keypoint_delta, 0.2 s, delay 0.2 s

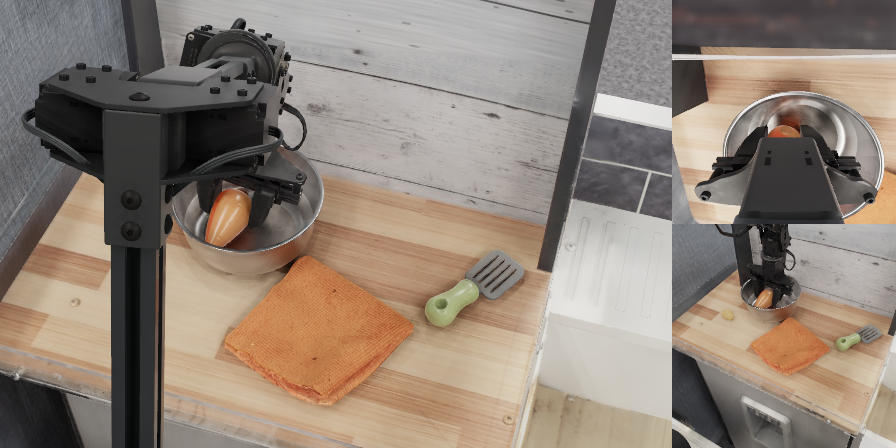R -80 660 592, -15 99 5, 95 16 -28, 30. Camera 684, 0 76 65, 100 0 0

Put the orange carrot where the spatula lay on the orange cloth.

R503460498515502496489497503
